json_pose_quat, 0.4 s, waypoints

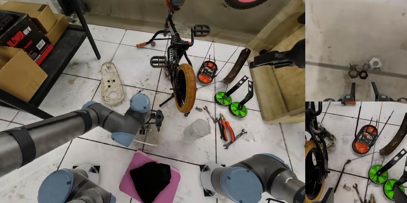R 373 -386 423, 48 2 -87, 1 -100 -2, 88. L 274 37 22, 0 0 -100, -100 7 0, 26. Camera 67 7 743, 45 -3 -89, -1 -100 3
{"right": {"position": [0.373, -0.386, 0.423], "rotation": [0.009, -0.968, -0.005, -0.250], "gripper": 0.088}, "left": {"position": [0.274, 0.037, 0.022], "rotation": [0.000, 0.683, -0.730, 0.002], "gripper": 0.026}}

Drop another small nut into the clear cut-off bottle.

{"left": {"position": [0.273, 0.024, 0.017], "rotation": [0.001, 0.683, -0.731, 0.001], "gripper": 0.025}}
